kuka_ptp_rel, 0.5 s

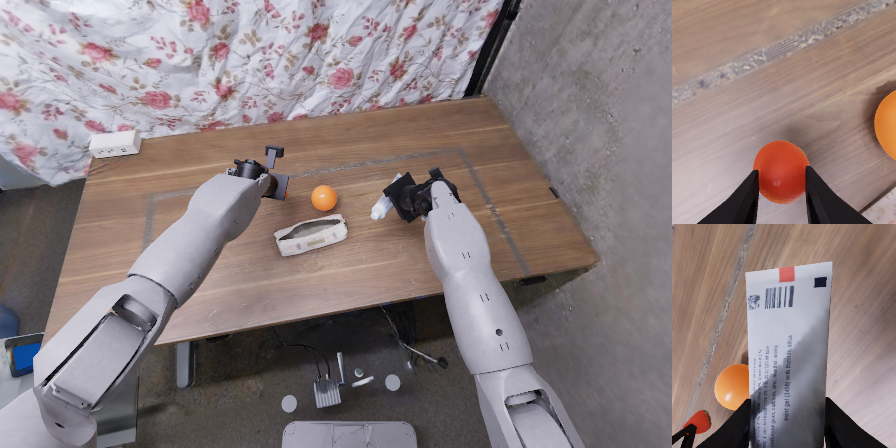R joints -12 -4 12 85 -87 -24 -54, 674 -94 149, 59 24 -77, -57 -55 -61, 43. L joints 33 28 -42 -63 48 46 -6, 745 221 90, 51 -14 -85, -24 -97 2, 28. Torso joints -57. Base. Head 0 59. Camera 160 58 847, 53 0 -85, 0 -100 1

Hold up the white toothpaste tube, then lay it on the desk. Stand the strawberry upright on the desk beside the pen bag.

R: PTP_REL {A1 0.99, A2 -0.24, A3 -0.16, A4 0.95, A5 -0.51, A6 -0.58, A7 0.10}
R: GRIP(36.7)
L: PTP_REL {A1 8.94, A2 1.65, A3 -10.03, A4 13.63, A5 -3.35, A6 -7.91, A7 14.77}
L: GRIP(22.1)
